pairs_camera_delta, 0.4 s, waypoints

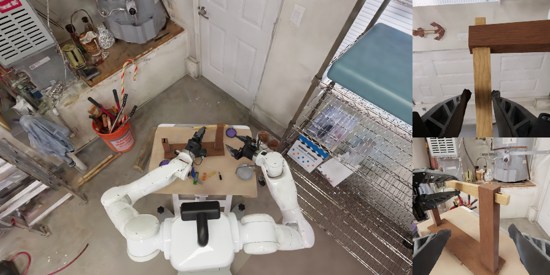R 131 16 1176, -68 -41 61, 71 -59 39, 72. L -20 -39 1198, 44 -77 47, -5 50 87, 31. Camera 1283, 2 -50 -86

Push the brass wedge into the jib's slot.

R: position x=-13 y=+22 z=+14 rotation rx=-13.2 ry=+4.0 rz=+9.5 grip=-27 | L: position x=-31 y=+39 z=-21 rotation rx=-4.3 ry=+4.0 rz=-2.0 grip=+1
